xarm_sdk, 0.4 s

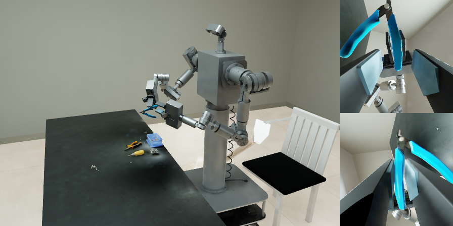R 482 84 287, 39 83 -40, -25 -32 -91, 14. L 440 108 287, 59 -78 21, 8 31 95, 43. Camera 943 1679 854, -32 -88 -34, -94 34 0
right.set_servo_cartesian([482.0, 84.4, 287.5, -113.4, 5.0, -27.0])
right.set_gripper_position(147)
left.set_servo_cartesian([440.0, 108.2, 286.9, 77.5, 14.3, 33.9])
left.set_gripper_position(442)

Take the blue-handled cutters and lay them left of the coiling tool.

right.set_servo_cartesian([482.0, 84.5, 287.4, -113.5, 5.0, -27.0])
right.set_gripper_position(0)
left.set_servo_cartesian([440.1, 108.4, 287.2, 77.3, 14.3, 33.9])
left.set_gripper_position(0)
